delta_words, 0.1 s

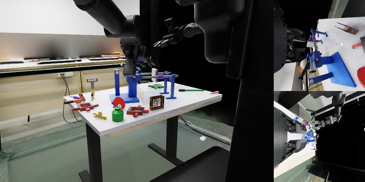R 136 24 1186, -65 32 -68, -68 13 72, 22. L 57 118 930, 37 51 78, -91 4 41, 30. Camera 313, 0 26 96, 100 0 0

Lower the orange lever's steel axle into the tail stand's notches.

R tipaway 0 open 1 L left 23 down 3 near 15 tipaway 1 ccw 6 tipright 3 close 1
